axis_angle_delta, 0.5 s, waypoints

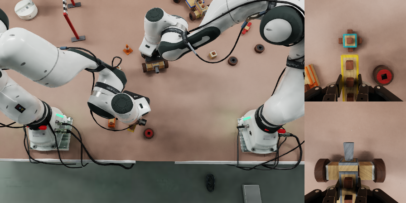R 320 -1 70, -2 -1 -100, -23 97 0, 32. L -23 95 82, 5 -3 -100, -32 -95 1, 31. Camera -264 -1 1123, 31 1 -95, 1 -100 0

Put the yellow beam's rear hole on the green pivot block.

right position: 0.1 0.3 -1.2; rotation: 0.70 -0.68 0.22 0.5; gripper: 0.0
left position: -1.2 0.5 -4.1; rotation: 0.22 0.97 0.03 3.4; gripper: 0.0
